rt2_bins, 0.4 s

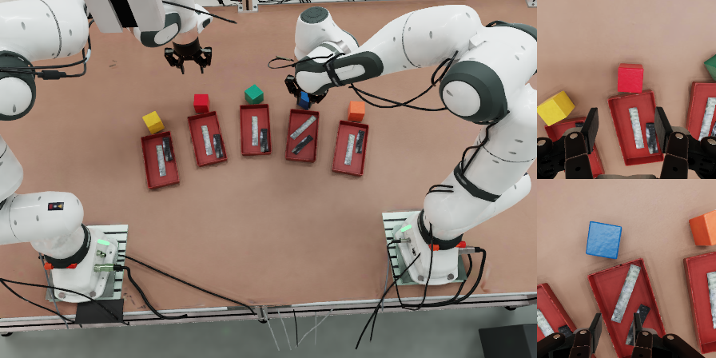R 427 -176 136, -4 -1 -100, -48 -88 3, 37. L 523 178 202, 6 4 -100, 0 -100 -4, 58. Camera -308 -25 1214, 40 -2 -92, -5 -100 0

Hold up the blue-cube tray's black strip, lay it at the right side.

0 88 138 90 127 128 87 146 128 128 128 128 128 128 88
